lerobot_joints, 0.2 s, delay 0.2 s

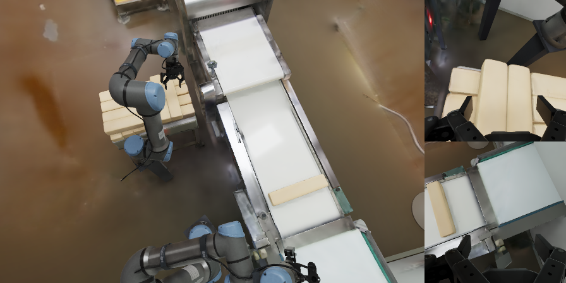R joints -113 -57 -99 -88 81 14, 235 -596 504, 34 -32 -88, -65 -76 2, 88. L joints -46 -108 -94 -105 89 146, 392 498 157, -42 -44 -79, -90 29 32, 87. Camera 107 -262 1493, 19 24 -95, 78 -62 0
{"right_j1.pos": -113.4, "right_j2.pos": -57.2, "right_j3.pos": -98.6, "right_j4.pos": -87.7, "right_j5.pos": 81.3, "right_j6.pos": 13.8, "right_grip.pos": 100, "left_j1.pos": -45.5, "left_j2.pos": -108.3, "left_j3.pos": -94.3, "left_j4.pos": -104.8, "left_j5.pos": 88.9, "left_j6.pos": 146.4, "left_grip.pos": 100}

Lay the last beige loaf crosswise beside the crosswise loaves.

{"right_j1.pos": -113.4, "right_j2.pos": -57.2, "right_j3.pos": -98.6, "right_j4.pos": -87.7, "right_j5.pos": 81.3, "right_j6.pos": 13.8, "right_grip.pos": 100, "left_j1.pos": -49.8, "left_j2.pos": -94.2, "left_j3.pos": -106.2, "left_j4.pos": -98.2, "left_j5.pos": 71.0, "left_j6.pos": 139.4, "left_grip.pos": 100}
